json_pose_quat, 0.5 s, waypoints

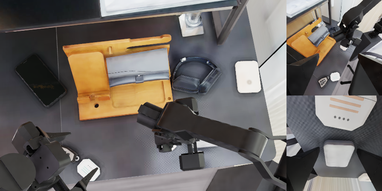R 198 -189 19, -4 -33 -94, 100 -8 -1, 82. L 174 89 292, 37 -66 -65, -87 -50 2, 85. Camera 100 -26 961, 25 -4 -97, -17 -99 0
{"right": {"position": [0.198, -0.189, 0.019], "rotation": [0.113, 0.725, 0.668, -0.128], "gripper": 0.082}, "left": {"position": [0.174, 0.089, 0.292], "rotation": [0.217, 0.788, -0.452, 0.356], "gripper": 0.085}}

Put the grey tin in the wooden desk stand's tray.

{"right": {"position": [0.199, -0.189, 0.016], "rotation": [0.117, 0.724, 0.668, -0.130], "gripper": 0.054}}
